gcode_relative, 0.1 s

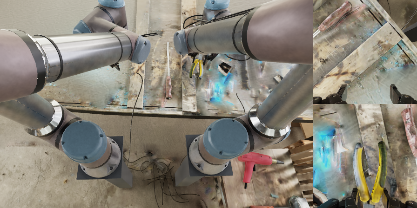R 424 -214 89, -1 0 -100, 29 96 0, 44. L 382 123 134, 0 -1 -100, -71 70 0, 75. Camera -178 12 840, 45 -3 -89, -3 -100 2

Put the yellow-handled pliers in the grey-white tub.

T1 G91 G1 X18.5 Y-19.3 Z-0.8 A0.0 B0.1 C-6.2 S4.0
T2 G91 G1 X0.0 Y0.0 Z0.0 A0.0 B0.0 C0.0 S75.6
